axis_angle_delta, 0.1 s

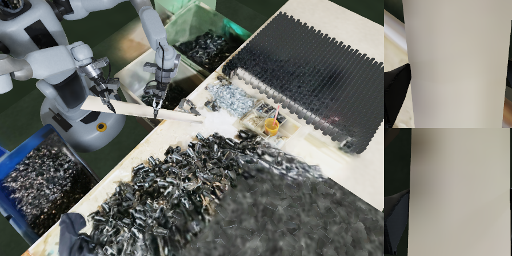R 445 54 32, 60 -8 -80, 48 -76 44, 78. L 613 161 33, 12 -46 -88, -47 76 -45, 78. Camera 1152 -195 1095, -30 34 -89, 75 66 0

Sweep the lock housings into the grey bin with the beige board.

right position: 0.7 -0.8 0.0; rotation: -0.01 0.00 1.00 4.5; gripper: 3.7
left position: -0.2 0.4 0.1; rotation: -0.03 0.00 1.00 4.5; gripper: 3.7
